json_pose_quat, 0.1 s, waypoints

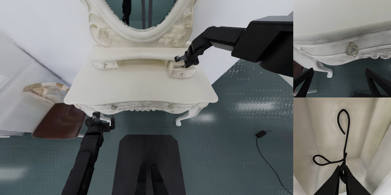R 709 -264 63, 25 -11 -96, 97 7 24, 10. L 363 285 -40, 84 13 -52, 5 -99 -16, 99. Base. Camera 216 23 466, 49 0 -87, 1 -100 0
{"right": {"position": [0.709, -0.264, 0.063], "rotation": [0.130, 0.680, 0.721, 0.047], "gripper": 0.010}, "left": {"position": [0.363, 0.285, -0.040], "rotation": [0.082, -0.872, 0.019, -0.482], "gripper": 0.099}, "base": [0.000, 0.000, 0.000]}

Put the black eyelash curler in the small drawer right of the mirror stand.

{"right": {"position": [0.709, -0.264, 0.058], "rotation": [0.123, 0.679, 0.722, 0.048], "gripper": 0.000}, "left": {"position": [0.364, 0.285, -0.040]}, "base": [0.000, 0.000, -0.001]}
